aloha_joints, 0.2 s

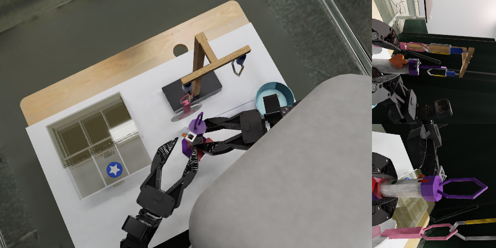R joints 14 -44 40 -103 -24 -10 28, 244 -8 206, 30 90 -30, 91 -37 -20, 30. L joints 32 26 -23 -92 12 -41 -27, 237 28 260, 61 -79 3, -79 -61 7, 42. Camera 157 65 1023, 16 -8 -98, -44 -90 0
[0.567, 0.452, -0.405, -1.606, 0.218, -0.708, -0.463, 0.46, 0.236, -0.774, 0.695, -1.796, -0.416, -0.177, 0.488, 0.32]

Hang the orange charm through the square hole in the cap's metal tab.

[0.567, 0.453, -0.405, -1.607, 0.219, -0.708, -0.463, 0.46, 0.236, -0.774, 0.695, -1.796, -0.416, -0.177, 0.488, 0.00]
